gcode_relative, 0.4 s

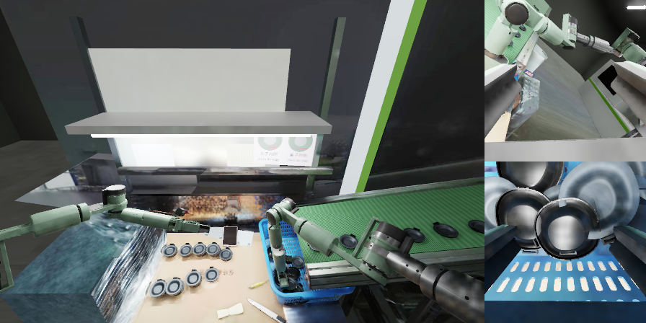R 623 -166 36, -2 -18 -98, -100 -6 3, 75. L 551 117 380, -24 -97 1, -68 18 71, 75. Base. Camera 95 0 843, 90 0 -44, 0 -100 0

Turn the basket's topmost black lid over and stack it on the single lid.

T1 G91 G1 X0.7 Y-1.3 Z-4.4 A-0.1 B0.0 C0.0 S75.4
